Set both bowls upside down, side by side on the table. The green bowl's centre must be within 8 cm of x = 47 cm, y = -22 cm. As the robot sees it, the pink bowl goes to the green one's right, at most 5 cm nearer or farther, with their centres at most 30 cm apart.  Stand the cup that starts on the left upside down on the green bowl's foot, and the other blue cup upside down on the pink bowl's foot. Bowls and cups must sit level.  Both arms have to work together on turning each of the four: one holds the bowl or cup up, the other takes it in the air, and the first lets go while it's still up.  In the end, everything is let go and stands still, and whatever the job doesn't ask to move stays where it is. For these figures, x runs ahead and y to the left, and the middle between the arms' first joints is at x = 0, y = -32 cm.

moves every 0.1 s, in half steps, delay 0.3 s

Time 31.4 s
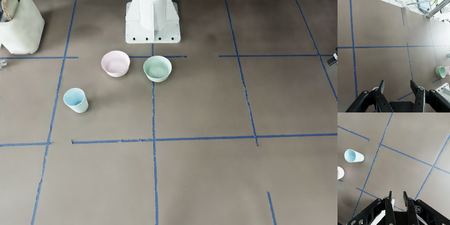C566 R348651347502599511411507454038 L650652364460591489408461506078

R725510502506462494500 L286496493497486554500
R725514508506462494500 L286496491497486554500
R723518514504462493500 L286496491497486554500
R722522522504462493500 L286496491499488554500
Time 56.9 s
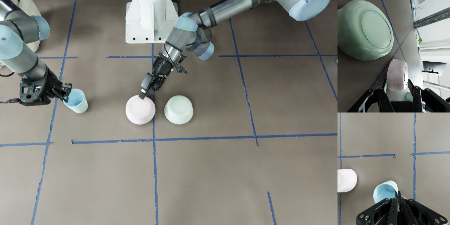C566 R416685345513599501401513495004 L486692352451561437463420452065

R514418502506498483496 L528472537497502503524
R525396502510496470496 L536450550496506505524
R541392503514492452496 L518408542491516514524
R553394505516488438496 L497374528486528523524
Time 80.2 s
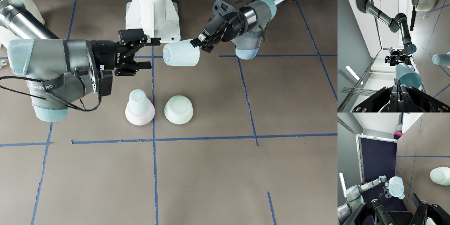C566 R502618348592526530475597492087 L523616354421489440488599497004

R556514516
R533510509500498500460
R516506503500500500460
R507502498500500500460
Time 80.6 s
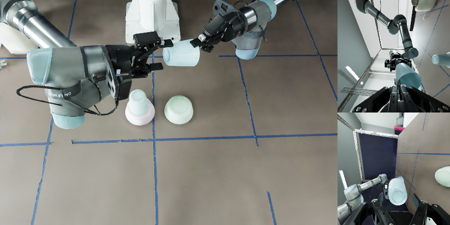C566 R511620349590526535476597492087 L523616354421489440488599497004

hold
R501502498500500500460
R501500498500500500460
R501500498500500500460
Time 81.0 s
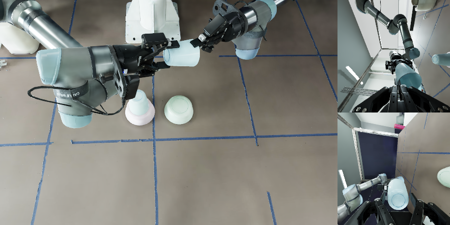C566 R514621350590526536476597492069 L523616354421489440488599497004

R501500498500500500460 L500500500500500500518
L500500500500500500518
L500500500499500502518
L500500500499500502518
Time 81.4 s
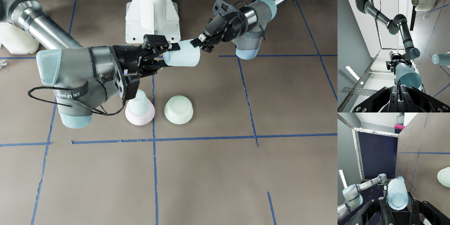C566 R514621350590525536476597492061 L523616354421489440488599496004

L517502514500500500512
L532506525
L560512547
L583514567
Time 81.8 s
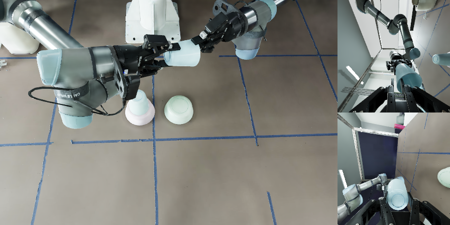C566 R514621350590525536476597492061 L523615354421488440488599496022

R498514493494500513490 L590514572
R497528489488500523490 L588514571
R495550482476498541490 L567510553500500500540
R494568475469496555490 L543506535500500500540
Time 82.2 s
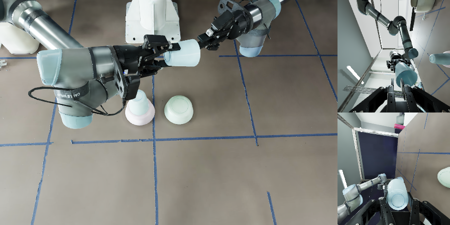C566 R514621350590526536476597492061 L529617358421488440488599496022

R491580470462494565490 L525502521500500500540
R488588467460492571490 L511500512500500500540
R486592466459490575490 L506500506500500500540
R484596465459488579490 L503500505500500500534
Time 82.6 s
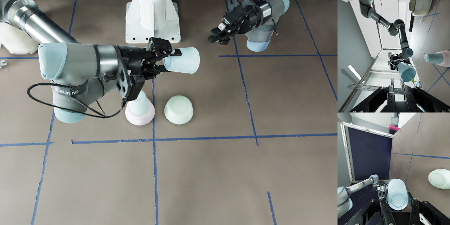C566 R514626347585541533462591484061 L538618365421488439488599496027

R481602467457486585490 L501500503500500500519
R480608466456486589490 L499500502502500501518
R477612467457484593490 L500500500502500501512
R478612470456482595490
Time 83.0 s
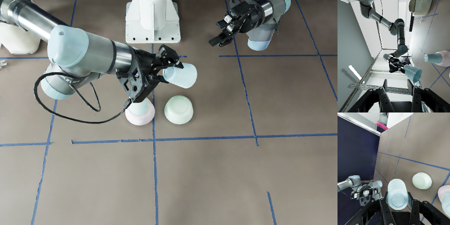C566 R514635343570566526440575471061 L539618366421488439488599496065

R481614475458480596490
R483614480461480593490
R492606491468482578490
R503602499474486565490
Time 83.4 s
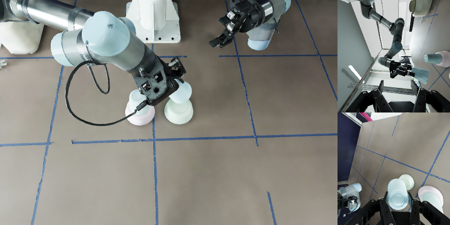C566 R514647338543589515421545458061 L539618366421489439488599497080

R505574504483490545490
R507548504489494528490
R505526504495496515490
R503514503498498508490
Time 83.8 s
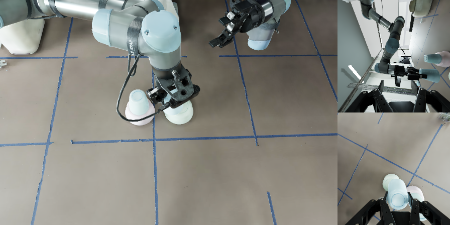C566 R513661336510599504415510449061 L539618366421489439488599497080

R503506503
R503504503
R503502503
hold
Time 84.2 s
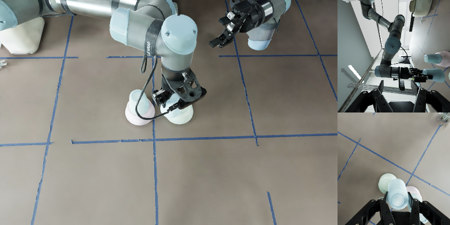C566 R513665336500600501415501447061 L539618366421489439488599497080

hold
hold
hold
hold
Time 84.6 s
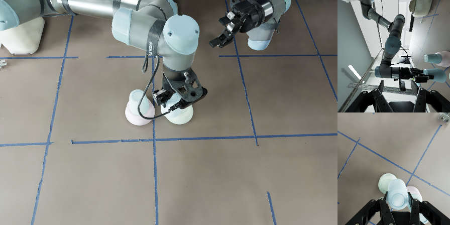C566 R513666336500600500416500447061 L539618366421489439488599497080

R518510516
R536520531
R553536545
R564550555502500501490
R553554545
R538554531
R522542518
R510532509
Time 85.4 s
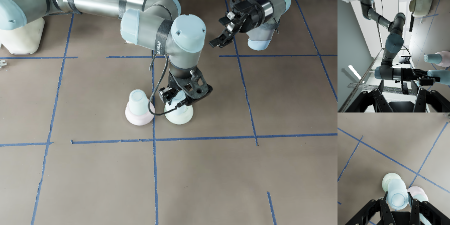C566 R519669341500600501416500446061 L539618366421489439488599497080

R505520504
R501510503
R500506500
hold
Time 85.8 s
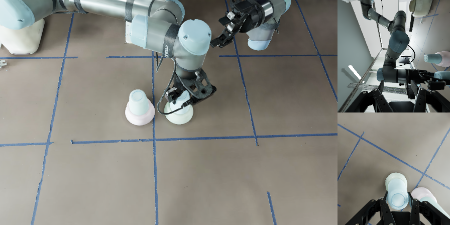C566 R522675344500600501416501446061 L539618366421489439488599497080

R500502500500500500519
R500500500500500500519
R500474500500500500519
R500448500500500500519
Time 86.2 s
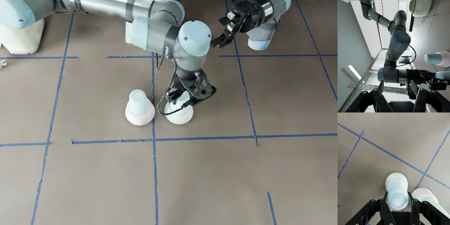C566 R522675344500600501416501446061 L539618366421489439488599497080

R500406500500500500518
R501372498
R501360498
R501360498
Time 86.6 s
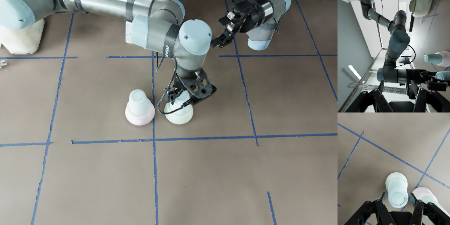C566 R522674345500600501416500446078 L539618366421489439488599497080

R499394497
R499428497
R498458499
R500476500
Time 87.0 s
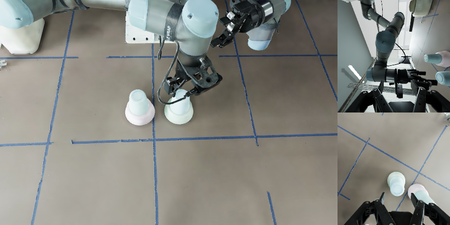C566 R523659344500600501416500446080 L539618366421489439488599497080

R500486500
R501492498
hold
hold
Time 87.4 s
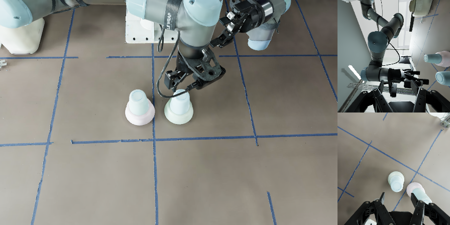C566 R522652344500600501416500446080 L539618366421489439488599497080

hold
hold
hold
hold
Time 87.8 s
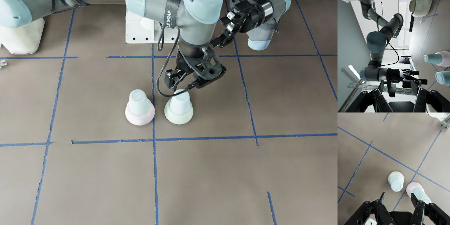C566 R522651344500600501416501446080 L539618366421489439488599497080

hold
hold
hold
hold
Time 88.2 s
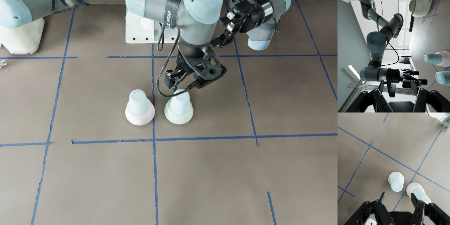C566 R523651344500600501416501446080 L539618366421489439488599497080

hold
hold
hold
hold
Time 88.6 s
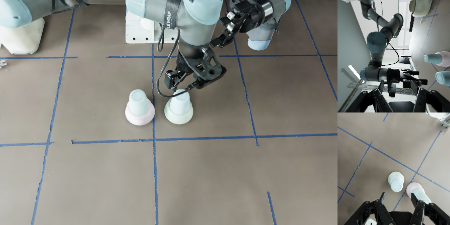C566 R523651344500600501416501446080 L539618366421489439488599497080

hold
hold
hold
hold
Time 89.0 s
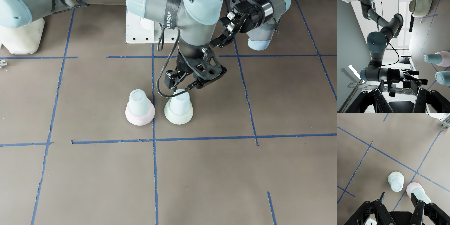C566 R523651344500600501416501446080 L539618366421489439488599497080

done
